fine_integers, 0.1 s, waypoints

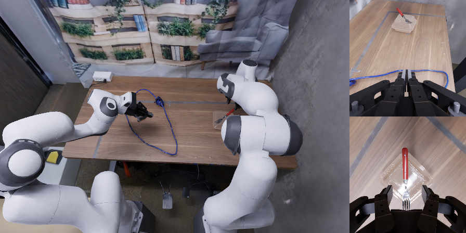R 607 -348 193, -1 0 -100, -78 -62 1, 50. L 488 148 236, 13 -76 -64, -99 -17 0, 1. Camera -92 -20 1096, 55 2 -83, 4 -100 -1
60676,-34815,19271,28258,-13603,-117,5006,48769,14823,23557,18652,-15680,8725,128

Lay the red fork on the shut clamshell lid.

done
